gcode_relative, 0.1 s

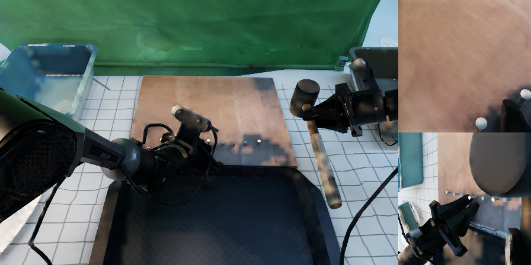R 415 -204 124, 30 78 -55, -1 -57 -82, 19. L 420 14 23, 69 -46 -55, -56 -83 -2, 17. Camera 0 47 531, 67 -3 -74, -1 -100 3

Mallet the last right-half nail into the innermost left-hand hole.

T1 G91 G1 X0.0 Y0.0 Z0.0 A0.0 B0.0 C0.0 S0.0
T2 G91 G1 X-0.7 Y0.6 Z0.4 A-0.1 B-0.2 C0.0 S20.9
